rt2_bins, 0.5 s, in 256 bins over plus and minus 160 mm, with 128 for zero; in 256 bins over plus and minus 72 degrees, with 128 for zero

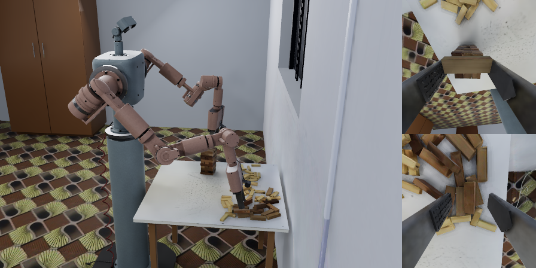R 582 -228 63, 25 -2 -97, -5 -100 0, 59. L 424 186 188, -8 2 -100, -23 -97 0, 66. Camera 562 -1776 946, -10 93 -34, 99 10 0

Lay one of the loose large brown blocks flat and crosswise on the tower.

0 133 128 112 128 128 128 140 125 129 107 128 128 128 85
